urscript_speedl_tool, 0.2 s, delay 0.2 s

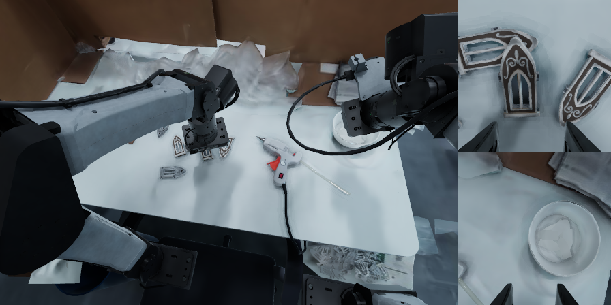R 241 388 266, 10 86 50, 97 -19 13, 31. L -101 495 270, -10 98 14, 97 6 24, 48. Camera 556, -8 89 45, 100 9 0

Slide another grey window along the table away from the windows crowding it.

speedl(in_tool([0.000, 0.000, 0.000, 0.00, 0.00, 0.00]), a=5) # right
rq_move(172) # right
speedl(in_tool([-0.001, 0.003, -0.001, 0.00, -0.01, 0.02]), a=5) # left
rq_move(128) # left
